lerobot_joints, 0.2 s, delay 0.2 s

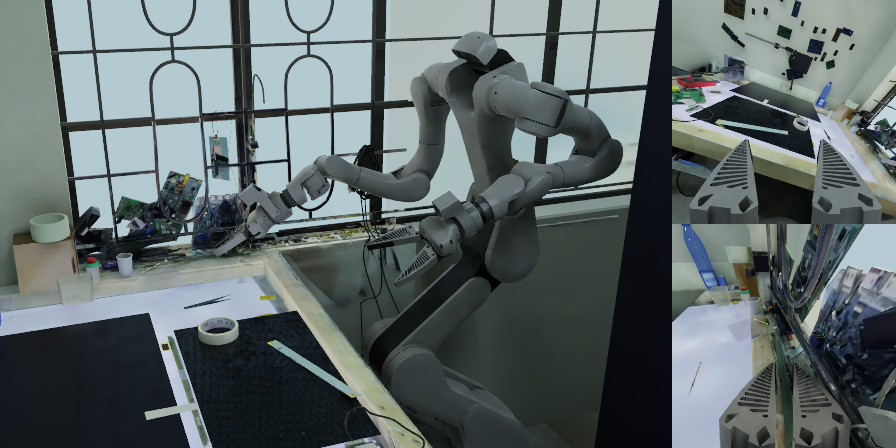R joints -74 -6 3 -117 25 -58 -29, 618 -321 25, 77 -22 -60, -28 -96 0, 29. L joints 141 -17 -10 -166 -17 31 -11, 353 257 173, 92 -1 -38, 12 -94 32, 119. Camera 955 1633 814, -31 -89 -34, -94 33 0
{"right_j1.pos": -73.7, "right_j2.pos": -6.4, "right_j3.pos": 3.0, "right_j4.pos": -117.3, "right_j5.pos": 25.4, "right_j6.pos": -57.9, "right_j7.pos": -29.4, "right_grip.pos": 24, "left_j1.pos": 141.0, "left_j2.pos": -16.9, "left_j3.pos": -9.5, "left_j4.pos": -166.4, "left_j5.pos": -17.5, "left_j6.pos": 31.5, "left_j7.pos": -11.1, "left_grip.pos": 99}

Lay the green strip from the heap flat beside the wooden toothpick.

{"right_j1.pos": -73.6, "right_j2.pos": -6.8, "right_j3.pos": 2.5, "right_j4.pos": -115.4, "right_j5.pos": 25.0, "right_j6.pos": -55.5, "right_j7.pos": -28.4, "right_grip.pos": 25, "left_j1.pos": 141.0, "left_j2.pos": -16.9, "left_j3.pos": -9.5, "left_j4.pos": -166.4, "left_j5.pos": -17.5, "left_j6.pos": 31.5, "left_j7.pos": -11.1, "left_grip.pos": 99}
